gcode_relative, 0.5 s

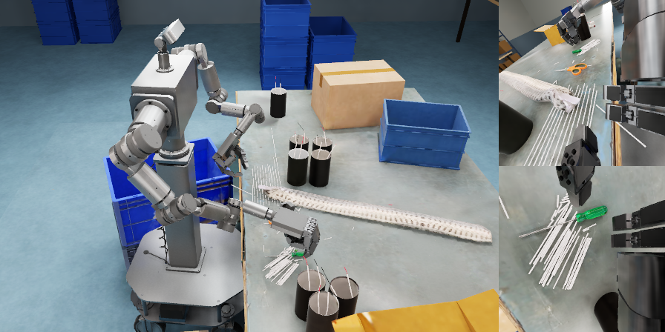R 548 -315 67, -7 -9 -99, -56 83 -4, 60, tips -107 -40 150, -133 -102 150, -112 -123 151, -52 -80 41, -34 -101 42. L 283 137 91, 80 -33 -50, -39 -92 -2, 40, tips -108 55 142, -115 95 141, -92 113 144, -47 83 40, -29 104 40. Camera 503 -1621 1325, -9 82 -56, 99 11 0

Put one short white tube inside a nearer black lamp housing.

T1 G91 G1 X-0.4 Y1.0 Z0.1 A0.2 B0.1 C0.1 S57.6
T2 G91 G1 X-46.8 Y-8.9 Z-54.6 A2.0 B6.7 C-7.6 S25.1
T2 M100 (thumb) -0.4 5.0 -3.9
T2 M100 (index) 8.5 -9.9 -4.5
T2 M100 (middle) 8.5 -10.6 -4.7
